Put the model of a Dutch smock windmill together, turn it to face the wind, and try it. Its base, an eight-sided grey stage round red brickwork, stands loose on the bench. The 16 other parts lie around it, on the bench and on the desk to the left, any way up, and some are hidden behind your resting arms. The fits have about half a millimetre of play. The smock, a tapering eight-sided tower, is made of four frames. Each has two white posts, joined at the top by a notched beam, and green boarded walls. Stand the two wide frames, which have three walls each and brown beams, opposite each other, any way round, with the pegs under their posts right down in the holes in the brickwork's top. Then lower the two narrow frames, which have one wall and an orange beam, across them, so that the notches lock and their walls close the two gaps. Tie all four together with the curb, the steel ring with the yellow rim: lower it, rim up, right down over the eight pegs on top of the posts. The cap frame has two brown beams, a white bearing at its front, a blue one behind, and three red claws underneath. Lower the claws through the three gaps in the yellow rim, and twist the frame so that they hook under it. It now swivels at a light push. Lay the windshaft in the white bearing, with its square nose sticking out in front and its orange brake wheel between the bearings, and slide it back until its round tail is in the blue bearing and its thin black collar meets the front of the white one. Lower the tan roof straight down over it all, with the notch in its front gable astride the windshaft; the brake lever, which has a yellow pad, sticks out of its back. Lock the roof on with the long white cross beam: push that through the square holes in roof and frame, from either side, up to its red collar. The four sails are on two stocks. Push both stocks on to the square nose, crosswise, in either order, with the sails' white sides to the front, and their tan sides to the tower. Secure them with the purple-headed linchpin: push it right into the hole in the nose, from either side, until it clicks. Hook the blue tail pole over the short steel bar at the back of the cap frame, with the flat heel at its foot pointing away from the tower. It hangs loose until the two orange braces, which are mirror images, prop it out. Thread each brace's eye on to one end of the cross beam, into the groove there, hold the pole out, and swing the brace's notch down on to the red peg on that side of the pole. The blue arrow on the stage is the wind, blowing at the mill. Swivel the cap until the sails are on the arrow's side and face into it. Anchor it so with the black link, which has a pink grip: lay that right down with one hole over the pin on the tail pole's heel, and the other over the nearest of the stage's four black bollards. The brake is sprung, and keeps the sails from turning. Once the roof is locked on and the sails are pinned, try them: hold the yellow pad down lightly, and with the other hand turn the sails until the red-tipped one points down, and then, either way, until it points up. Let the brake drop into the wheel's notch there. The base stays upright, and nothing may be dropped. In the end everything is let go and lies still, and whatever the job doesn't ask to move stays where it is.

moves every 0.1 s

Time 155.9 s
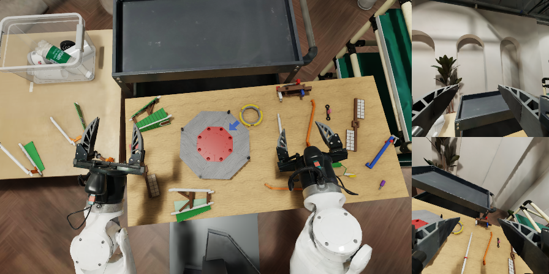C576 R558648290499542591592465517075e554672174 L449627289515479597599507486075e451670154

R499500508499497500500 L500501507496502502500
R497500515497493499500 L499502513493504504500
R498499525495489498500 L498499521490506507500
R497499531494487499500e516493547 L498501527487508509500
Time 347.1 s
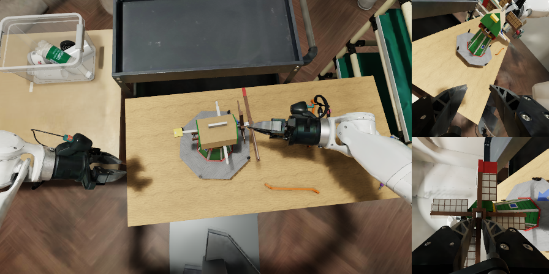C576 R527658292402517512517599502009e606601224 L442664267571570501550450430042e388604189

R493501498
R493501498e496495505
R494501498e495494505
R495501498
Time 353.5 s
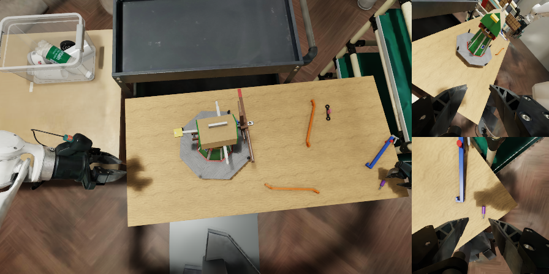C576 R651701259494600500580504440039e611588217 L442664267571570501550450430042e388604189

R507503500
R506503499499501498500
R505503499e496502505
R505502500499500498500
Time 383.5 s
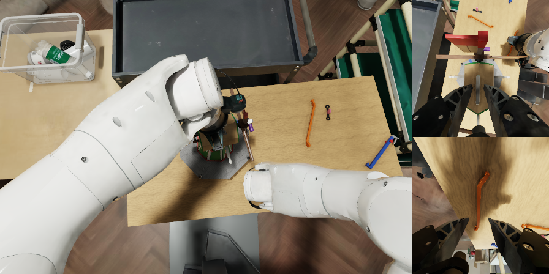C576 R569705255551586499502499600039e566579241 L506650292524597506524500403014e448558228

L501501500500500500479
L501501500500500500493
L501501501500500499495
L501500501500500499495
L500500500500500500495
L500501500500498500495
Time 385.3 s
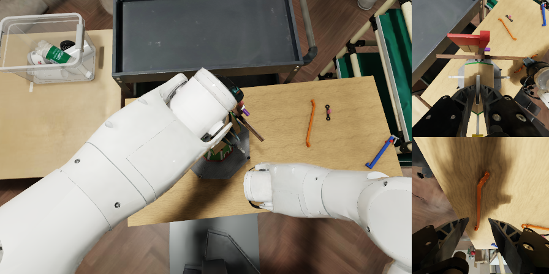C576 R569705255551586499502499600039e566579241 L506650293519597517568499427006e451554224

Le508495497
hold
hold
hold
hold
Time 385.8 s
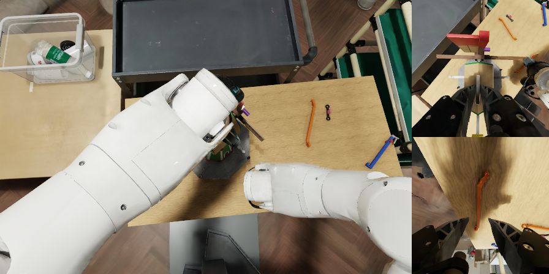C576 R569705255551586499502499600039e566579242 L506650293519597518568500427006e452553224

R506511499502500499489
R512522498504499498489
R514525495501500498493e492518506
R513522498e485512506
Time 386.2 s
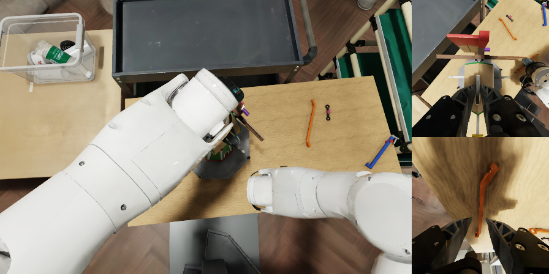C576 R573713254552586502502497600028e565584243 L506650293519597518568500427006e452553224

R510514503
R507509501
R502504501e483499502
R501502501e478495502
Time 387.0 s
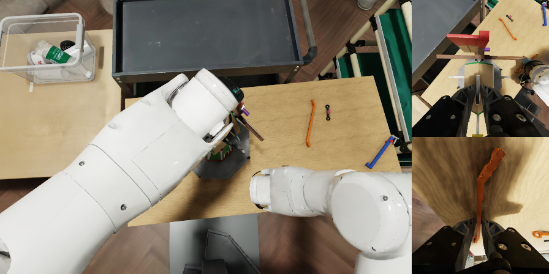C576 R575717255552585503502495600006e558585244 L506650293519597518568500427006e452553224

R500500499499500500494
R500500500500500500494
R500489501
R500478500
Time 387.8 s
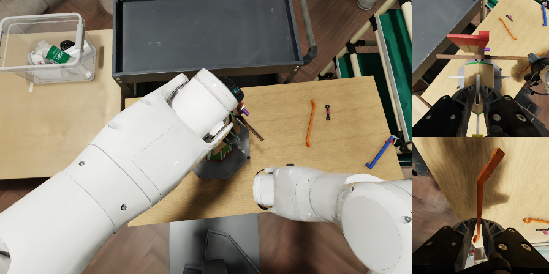C576 R575705255552585503502495600007e555574241 L506650293519597518568500427006e452553224

hold
hold
hold
R502493503501495501494 L500500500500500500517
R504486505502491502494 L500500500500500500517
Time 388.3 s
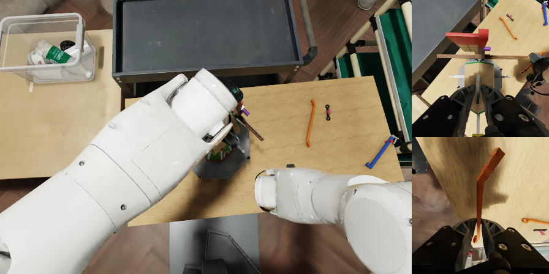C576 R576704255551586506497495600007e556571239 L506650293518597517568500427015e453552223

R508476507504487503494 L500495499500500500511
R509471509505484504494 L499491499e507491492
R510469508506484505494 L498480497e505486486
R510469508506484505494 L497470496
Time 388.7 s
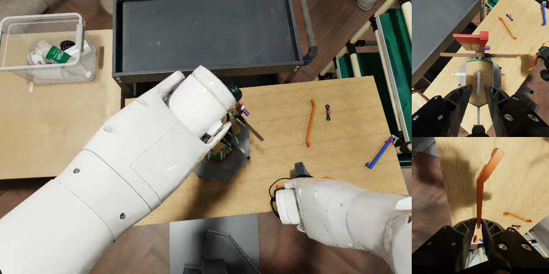C576 R579692260541588524474486596007e560558231 L504645291518597517568500427021e453549220

R511468508505483504494 L500473495505506499514
R510469509505483504494 L502480495509511498514
R510469508505483504494 L503488492510514498507e490487483
R510469508505483503494 L505492493511515498500e489489485
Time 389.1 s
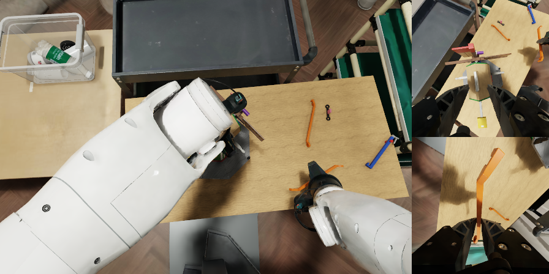C576 R582679264526588539451477584007e563546220 L505639289522594526555510417034e450544214

R510470509505484502494e510479470 L504495493511515499500
R509470509505483502494e510481470 L505495493511515499500
R508471509505483502494 L505495493511515499500
R508471508505483501494 L505495493511516499500
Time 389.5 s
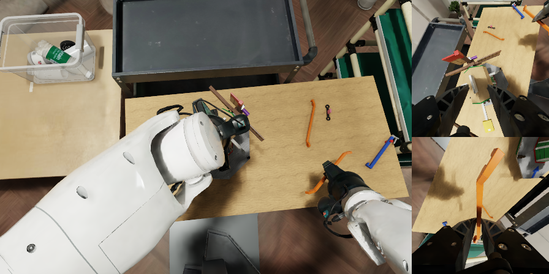C576 R584667267511586550431470566007e566538208 L507638287529589535534524409034e445542210

R506472509504482500494 L505496493510516499500
R506473509504483498494 L504496494510515499500e481502496
R506473511505483497494 L504496494510515499500e481503497
R504475509504482496494 L506496493510516498500
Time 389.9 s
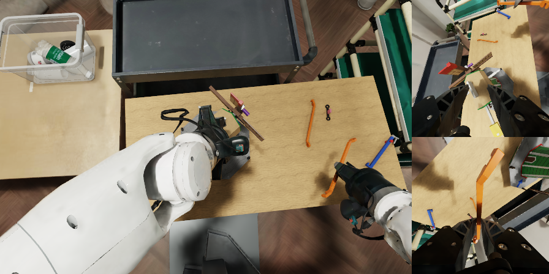C576 R585657270498583555416469544007e565535201 L510637284538583540512539409034e439542208

R503476509504483495494 L504497494509516499500
R502477509504483494494 L503496494509516499500
R500480508504483493494 L504496494509516500500
R499481508504483493494 L504496494509516500500
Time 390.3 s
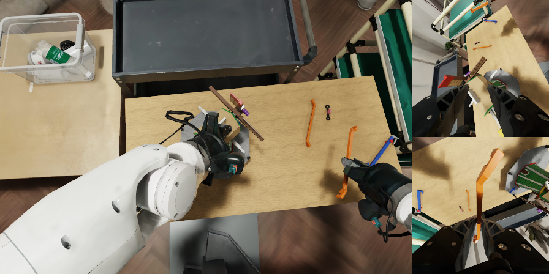C576 R585648273489581558405474518006e563533197 L512637281548578540489551415034e435543206

R498483507505483493494 L504496495509517500500e487505500
R498483507505483493494 L504497495508517500500e487506501
R496485506505484493494 L505497494507516500500
R496486507506484493494e503499494 L503498494508516501500
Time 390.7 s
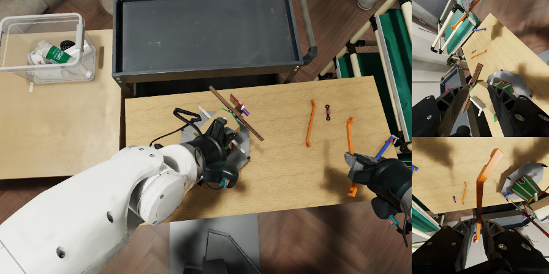C576 R583642275482578560402484492006e563533196 L514636279557574536467561428034e432544206

R494488505506483493494e505499495 L503497494508517501500
R494489506507483493494 L504497494508516502500
R493491505507484494494 L504497496508516502500
R492492503507484494494 L504497496508517502500e493506504
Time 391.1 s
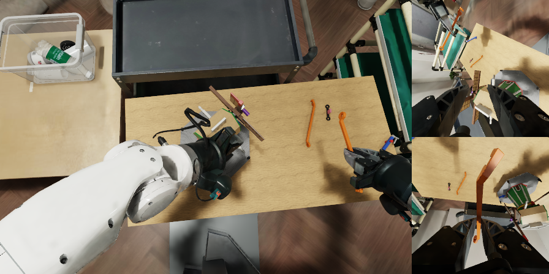C576 R579638276474574562406495466006e564532195 L516635276562573529448566446034e431545207

R491494503507484494494 L503497497509516503500e493506504
R490495503506484494494 L504496495508516502500
R490497502506483494494 L505496495508516503500
R490497502506483494494 L505496497509516504500
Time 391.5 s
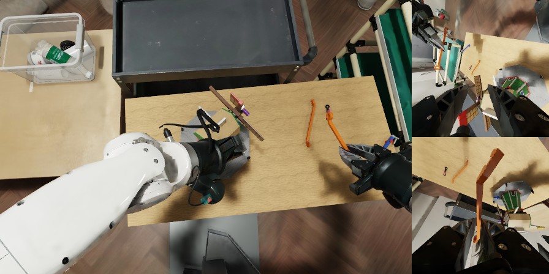C576 R575636277464570562418508444006e565533197 L517635273564573522433568470034e430546208

R489499502505483494494 L506496496509516504500
R488499502504483494494 L505497495508516504500
R486501501503483495494 L505497495508516505500
R485502501503482495494 L505497496509516505500e499504505
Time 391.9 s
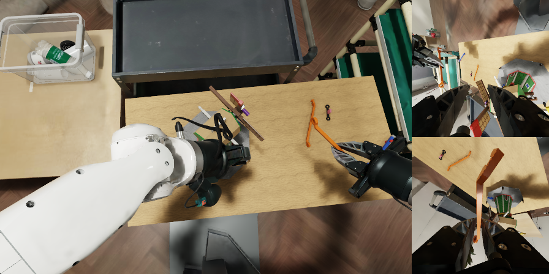C576 R570636276455570556435517426006e565534200 L519634270563576516423564496034e431546209

R485503500502481495494 L505497495509516505500e499504504
R485503500501481495494 L504497496509515505500
R484504501501481495494e507504505 L505496496510515506500
R484505501501481495494e510503504 L505497495510515507500
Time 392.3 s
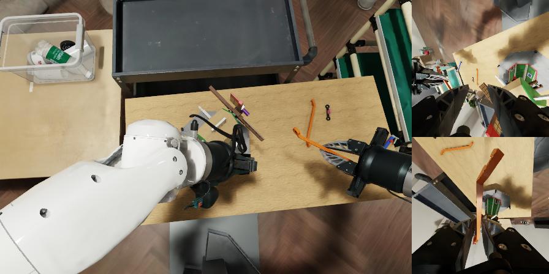C576 R564638275446573543460522411006e566536204 L520634268558580512420555522034e432546210

R484504501500482495494 L505497495510515507500
R483505500499482495494 L505496495510514507500
R483507499499481495494e507505507 L505496495511514508500
R483508499499481495494e512505505 L506496495511514508500e503499501
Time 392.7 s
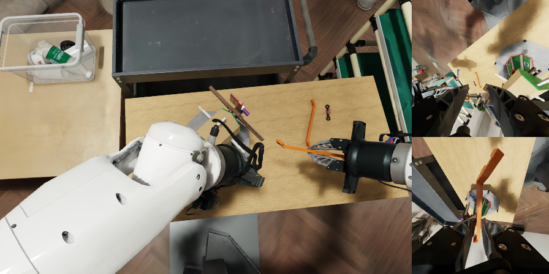C576 R557641274443578526487523404006e567538207 L522633265551585512421540547034e435545210

R483506501499482496494 L506497495511513508500e503499500
R482507500499482495494 L504498495511513508500
R483508499499481495494 L504498494511513509500
R483507498498481495494e510508508 L505497494512513508500
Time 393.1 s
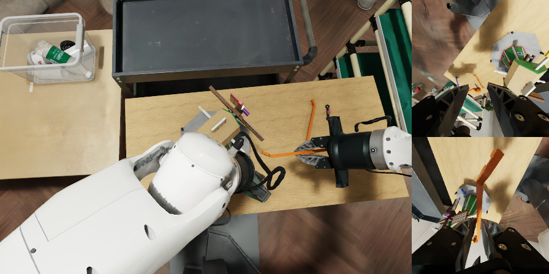C576 R551645273444583509515520403006e567541212 L523633264542589518428521566034e437544209

R483508499498482494494e514508507 L505497494512513509500
R481506501499482496494 L505497493512512509500
R482507500498481496494 L505497494513512509500
R484508499498481495494 L505497494513512509500
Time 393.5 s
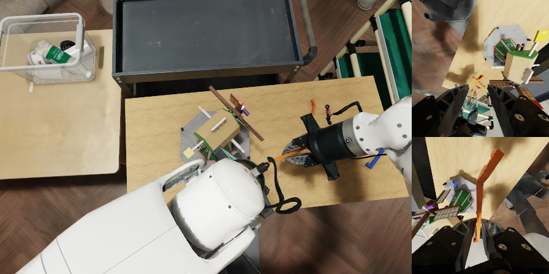C576 R544648272451587492542515410006e568544216 L524633261533591526440499580034e442541207

R489504500499489497494e509507506 L506500496513512509500
R496501501500497499494e519504498 L506503497513512509500
R499498502 L506507499507507506500
R497498502 L506509502502503502500
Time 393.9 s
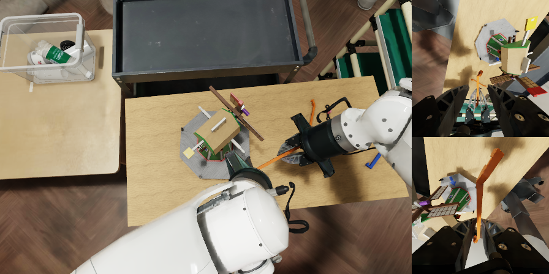C576 R543649272453587489547514413006e572546217 L526635260528590534452482586034e446539206

R499499501 L505508504e503505510
Re512502498 L503507503
Re514503497 L504505503501500500500
R498498501 L504504503
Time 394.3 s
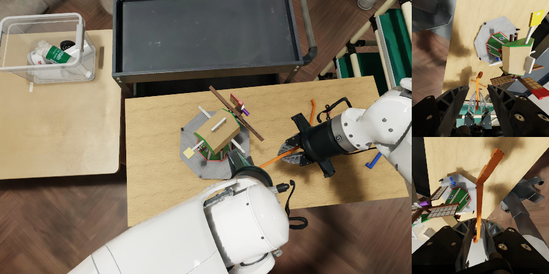C576 R543649272453588489547514413006e574546217 L527638261527590535452481586034e448541208

R498498501 L504504503
L503504503501501500500
L502504503
Re507502499 L502502502
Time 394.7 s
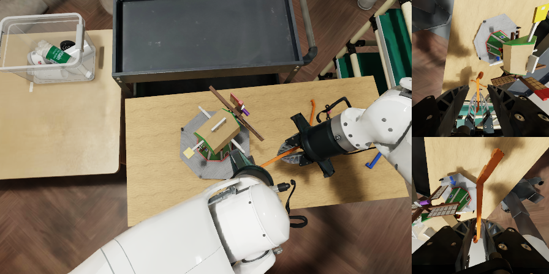C576 R543649272453588489547514413006e575546217 L528640262527590535453481586035e449541210

Re507502499
L501499502
L501498502
L501498502
L501498501
L501498501
L501498501
L501499501
L501499501
L501499501
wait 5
L505508504499500498493
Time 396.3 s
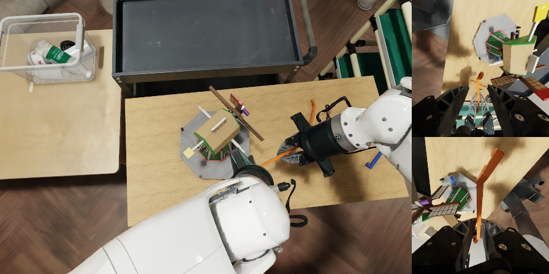C576 R542648272453587489547514413007e576547217 L529640263528589535453481586033e450542211

L510517506498501497493
L508523506
L507522505
L505516503
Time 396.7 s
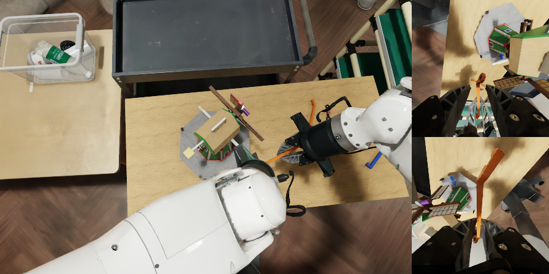C576 R542648272453587489547514413007e577547216 L532647265530589534453483587028e452545216

L503511502
Re507502499 L501506502
Re507502499 L500503501
L500501500500500500472
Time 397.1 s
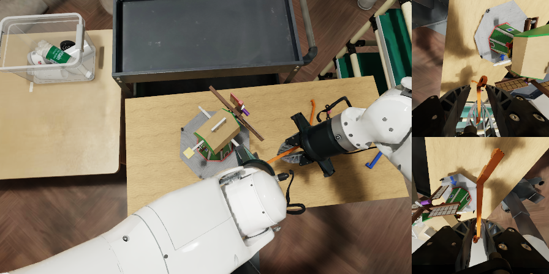C576 R542648272453587489547514413007e578547216 L533649266530589533454483587021e454547217

L499500500500500500472
L499501500500500500487
L499501500500500500494
L499501500500500500494
L499501499499500500494
R500500500500500500520 L499501499
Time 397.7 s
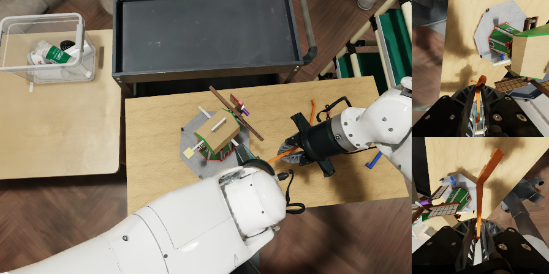C576 R542648272453587489547514413008e578547216 L533649266530589534453483587007e454547217

R500500500500500500520 L500500499
R500500500500500500515 L500500500
hold
hold
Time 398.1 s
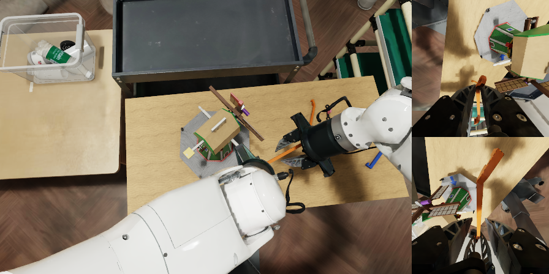C576 R542648272453587489547514413025e578547216 L533650266530589533453484587007e454547218

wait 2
R505491501
R509483502
R510482503
R507490501
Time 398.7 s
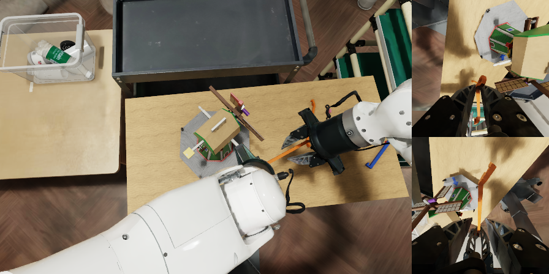C576 R545643273453588489548514413025e579546214 L533650266530589533453484587007e454547218

R506492501
R506492501
R506491501
R505493500
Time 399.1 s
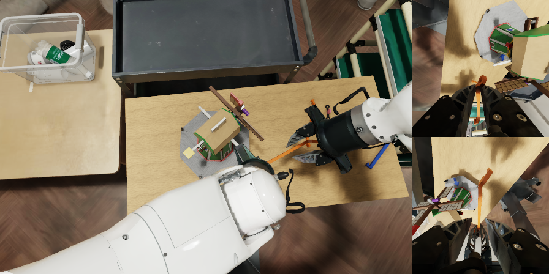C576 R547639273453588489548514413025e581546213 L533650266530589533453484587007e454547218

R504494501e508502497
R504495501e508502497
R503494501
R503494501
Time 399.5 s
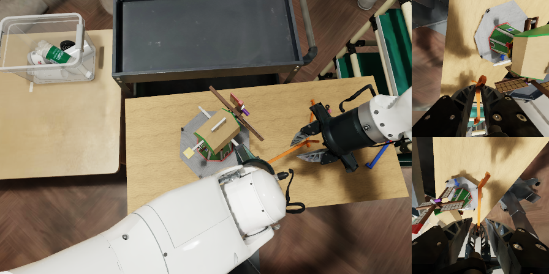C576 R549637273453588489547514413025e582546212 L533650266530589533453484587007e454547218

R502496500
R501498500
hold
hold
hold
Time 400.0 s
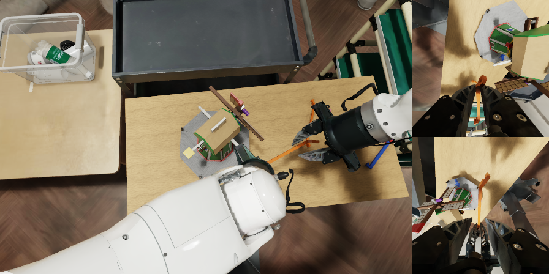C576 R549636273453588489547514413025e583546212 L533650266530589533453484587007e454547218

R508500500500499499514
R516501501501498497514
R527503502502498494508
R534503502502498492500
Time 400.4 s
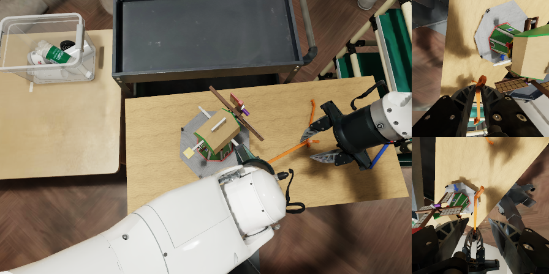C576 R557637274459590489551513415039e584546211 L533650266530589533453484587007e454547218

R536503503503498492500
R536503503503497492500
R536505503502497492500e512505497
R535506503502498492500e514507497
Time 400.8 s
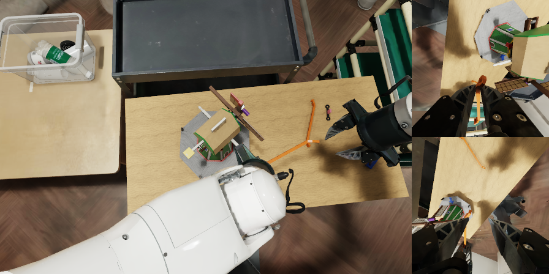C576 R572639276470595492556510418039e586547211 L533650266530589533453484587007e453547217

R533508502502498492500 L496494503500496497494
R533509503503497492500 L493489506500493494494
R534512502502498493500 L488480512499489490494
R533514501502498493500e513509500 L485475514498485488494
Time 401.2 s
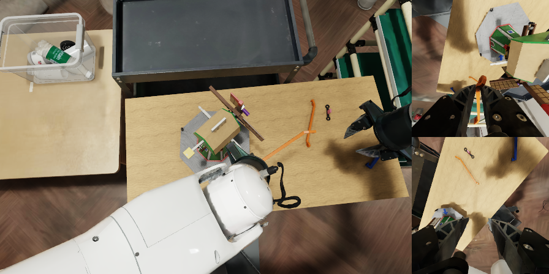C576 R586643278482598495560507420039e589549211 L530645268535587535442491581007e447546216

R532516501502498492500e515511499 L484473516499484487494
R529516503502498493500 L485474515498485487494
R529517503502497494500 L486476514497485487494
R530519501502497493500 L487476514498484486494e470506494
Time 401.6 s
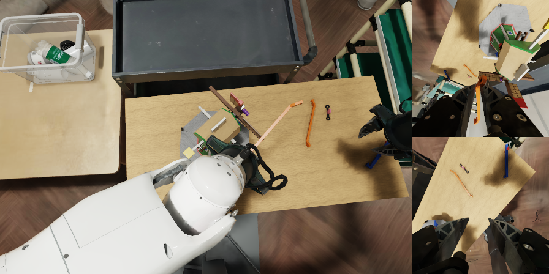C576 R599649279492600499564504423039e594553211 L524635274542580542425505566007e436546212

R530520500501498493500 L487478513497484487494e471508494
R529520501501498494500e512513502 L488479512496485487494
R530522501501498494500e514514501 L489482511496485487494
R527522502502498494500 L490484510496485487494
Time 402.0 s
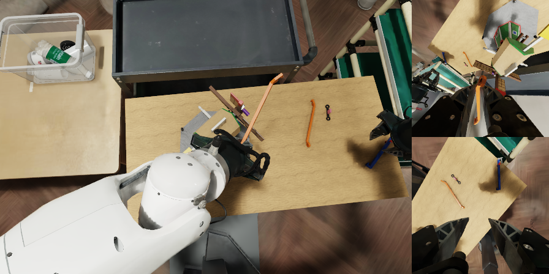C576 R611658280502600501567499426039e598558212 L520627279547574548415524547007e427549209

R526522502502498494500 L491486509495485488494
R526523501501498494500 L491488508494485488494
R527524500501498494500 L493489508494485488494
R527525500502498494500 L494490507494486488494
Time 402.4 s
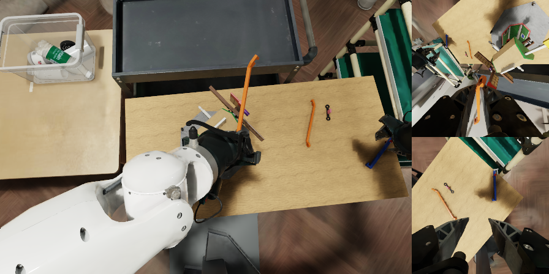C576 R622667282511599505569496428039e600563215 L516622282549570552413543525007e422551208

R526526500501499494500 L495493505493486488494e487511502
R525526499501499494500e492508516 L496496504492486488494
R525526500501498494500e488507519 L497498504491486488494
R527525498500498493500 L497499504492486489494
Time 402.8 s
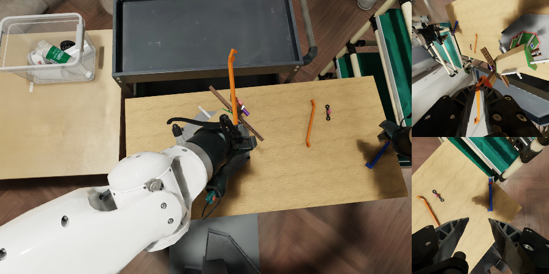C576 R632678283519598508570492429039e599567220 L515620285550566556420560501007e418554208

R525527499501498494500 L497500504492487489494
R523528500501498495500e492517518 L497501503491487489494
R523528500501498495500e488518521 L496501504491486490494
R525526499500498493500 L495502504491486490494
